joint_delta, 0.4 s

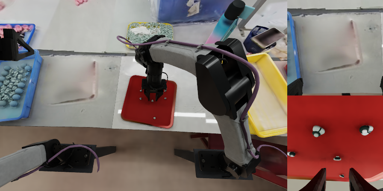R joints 40 137 106 -80 -17 37, 249 -32 33, -46 0 -89, 1 -100 -1, 28. L joints 13 73 89 -78 5 12, 273 361 315, 47 3 -88, 1 -100 -2, 90. Camera 54 -5 577, 36 3 -93, 3 -100 -1

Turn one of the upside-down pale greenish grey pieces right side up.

R499502500499494510501
